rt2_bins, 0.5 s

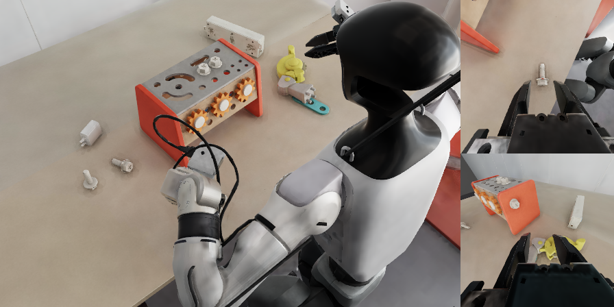R 375 -208 129, 56 72 -40, 76 -64 -8, 38. L 184 191 69, 26 -46 -85, -86 -51 2, 37. Camera -220 415 780, 52 -35 -78, -55 -83 0

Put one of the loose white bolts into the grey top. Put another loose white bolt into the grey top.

0 128 128 128 128 128 128 133 122 131 122 131 129 128 133
